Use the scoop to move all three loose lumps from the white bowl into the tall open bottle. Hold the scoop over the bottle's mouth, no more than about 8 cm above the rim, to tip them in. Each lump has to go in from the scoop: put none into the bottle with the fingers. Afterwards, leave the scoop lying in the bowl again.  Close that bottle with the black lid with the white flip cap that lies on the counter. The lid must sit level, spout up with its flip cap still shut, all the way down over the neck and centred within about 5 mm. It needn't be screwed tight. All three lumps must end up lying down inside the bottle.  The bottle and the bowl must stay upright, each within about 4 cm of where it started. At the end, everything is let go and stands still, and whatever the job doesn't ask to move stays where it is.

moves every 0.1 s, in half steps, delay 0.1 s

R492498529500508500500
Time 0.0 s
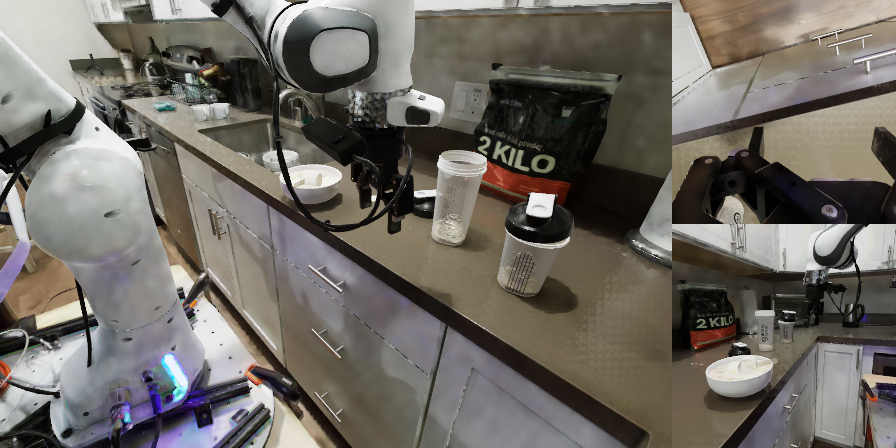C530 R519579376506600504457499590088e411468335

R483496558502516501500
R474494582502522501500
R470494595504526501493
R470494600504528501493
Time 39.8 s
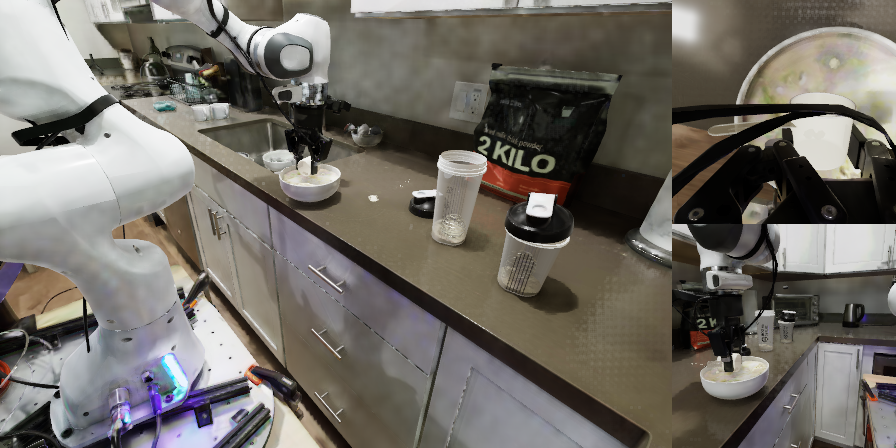C530 R481589464493600498581505442045e408478385

R522510493494500494490
R522510493494500494490
R522512493494500494490
R521512495494500494490
R521512495494500494490
R519512494494500494490
R519512494494500494490
R521516495494502494490
R523520496494504494490
R523526496494506494490e457546553
R525528496494506494490e448556562
R529528498493504491490
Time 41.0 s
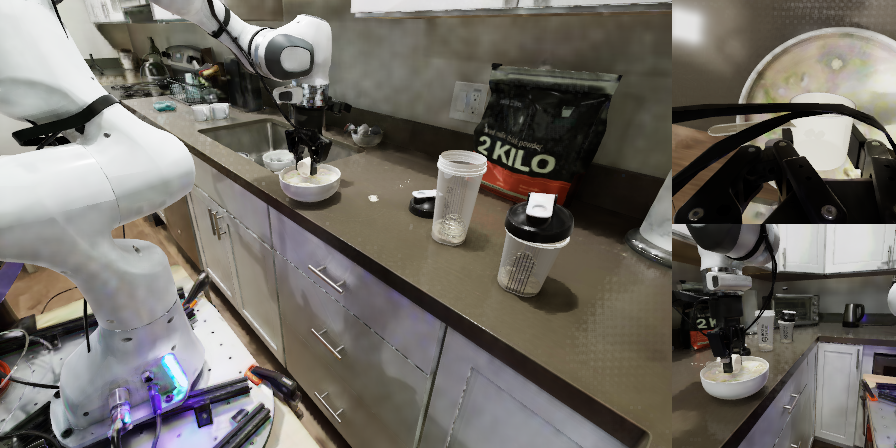C530 R480589465490600499579507440045e407479386

R536528496490500488490
R539524499490498488490e448570568
R538522501491496490490e451572570
R543522505493496491490
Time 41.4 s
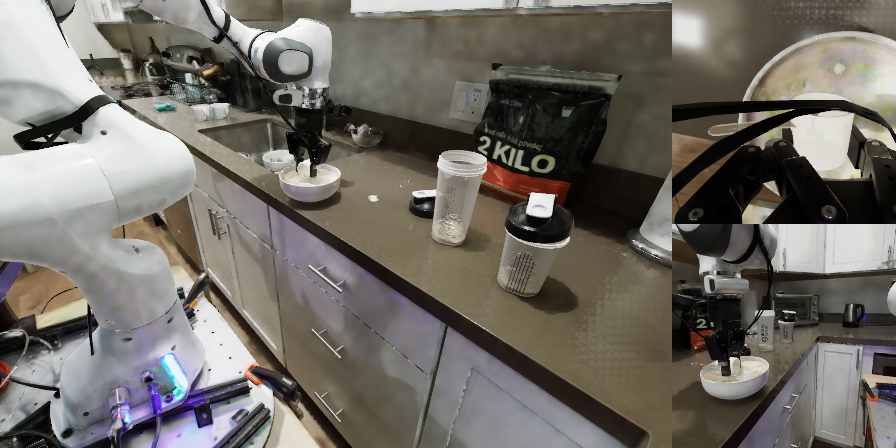C530 R481591466491600499578507437045e403483391

R547520504491496488490
R547520506491494490490e469574567
R544520508492494493490e472574566
R543520505493494491490
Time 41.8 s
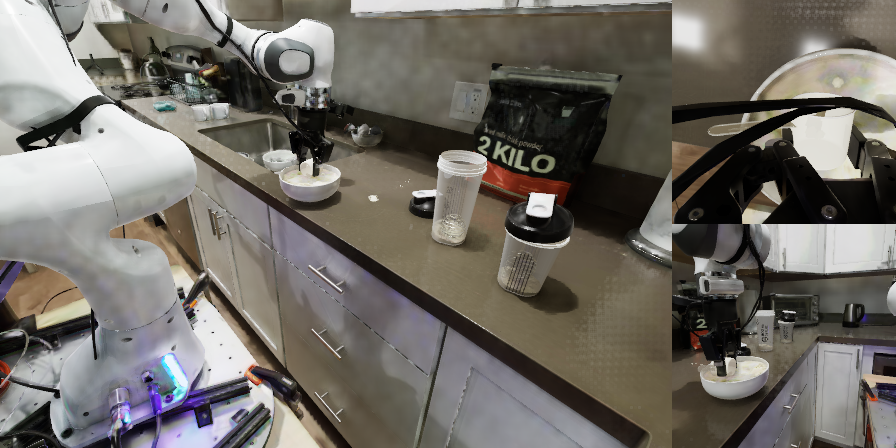C530 R482591468491600499578506437045e399488396

R546520502491496490490
R544520501491496490490e479568556
R540518502492496493490e482568555
R539518497490512492490
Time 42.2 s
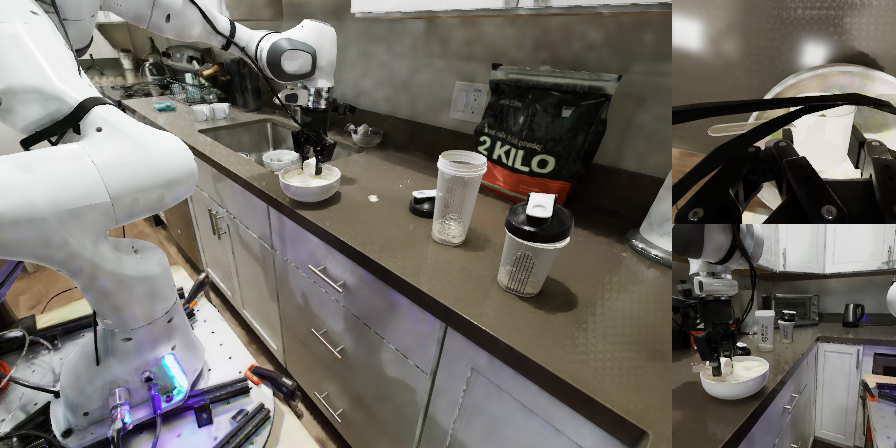C530 R484591471491600499578506438045e397493401

R539518491489528490490
R538518490489530490490
R536516490491526490490e469584550
R534516489495476492490e476570542
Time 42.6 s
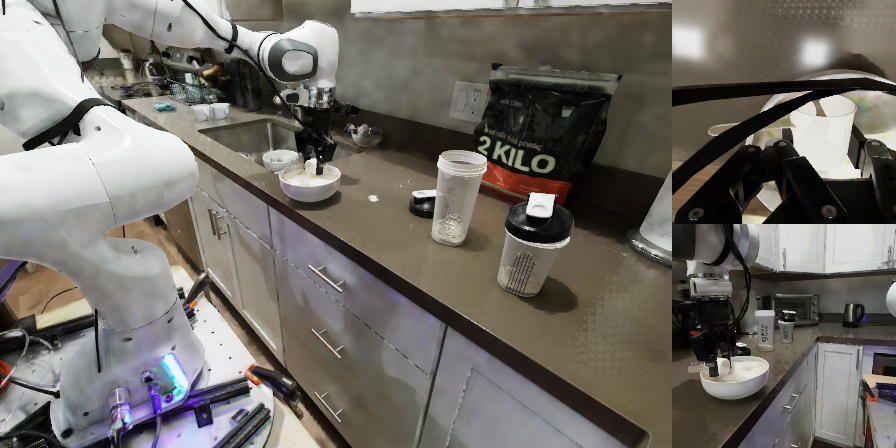C530 R485592472491600499571506430045e395497404

R536516488496430492490
R536520488495434492490
R533518486494458494490
R533516486492520493490
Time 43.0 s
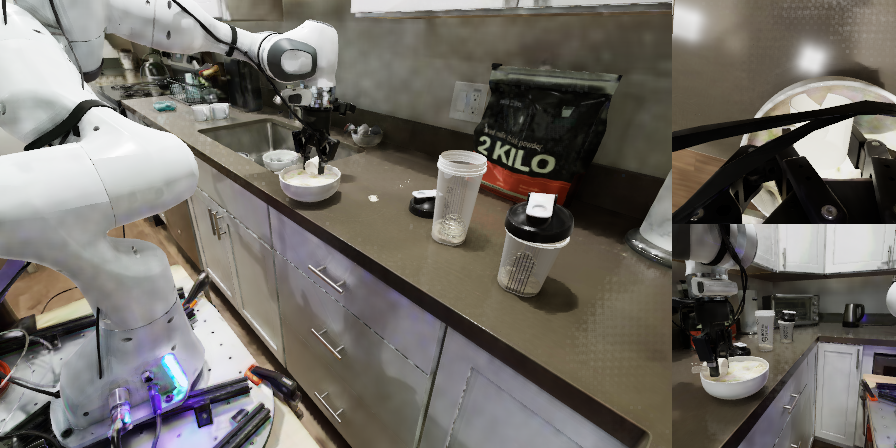C530 R485592472492600498585506448045e393501406

R531516486488568491490
R533516486488564491490
R535518487488542491490e481578542
R535518487492486493490e486568538
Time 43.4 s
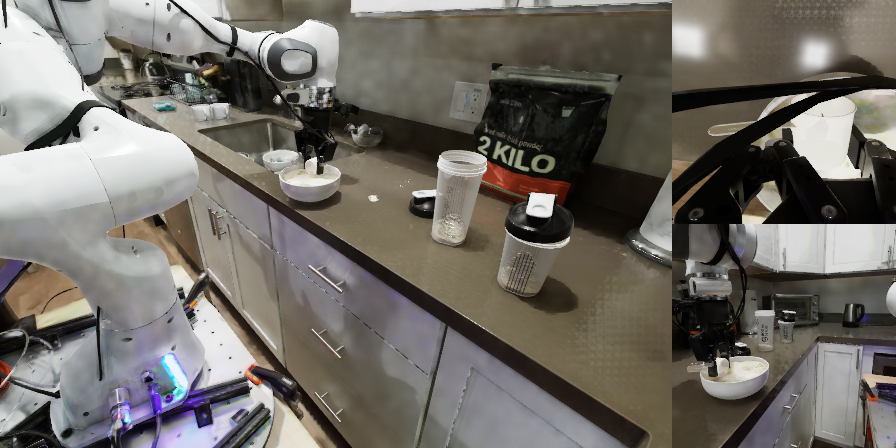C530 R485592472491600499572506431045e393503406

R537518486496440492490
R539520487495442492490
R535518485495462492490
R535516487494498494490
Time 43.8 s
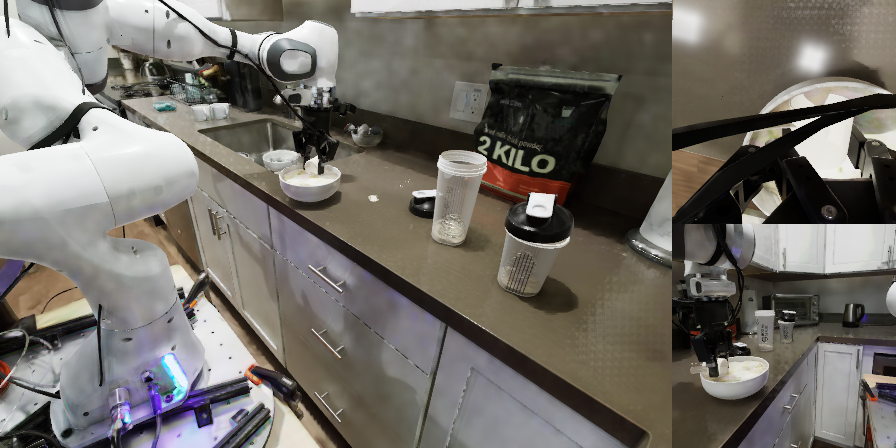C530 R485592472492600498584506445045e391506408

R535516487492522493490
R535516487492524493490
R533516486492518493490
R533516486492510493490
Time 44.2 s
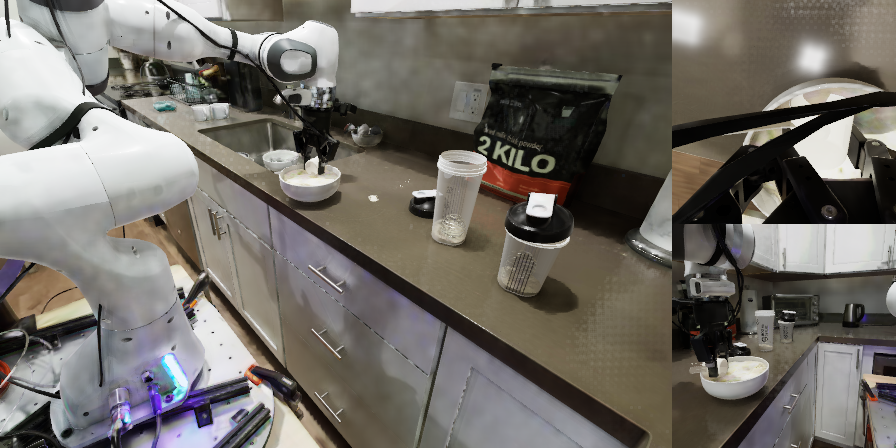C530 R485592472492600498581506442045e391507408

R533514486492506493490
R533514486492506493490
R533514486492506493490
R533514486494506494490
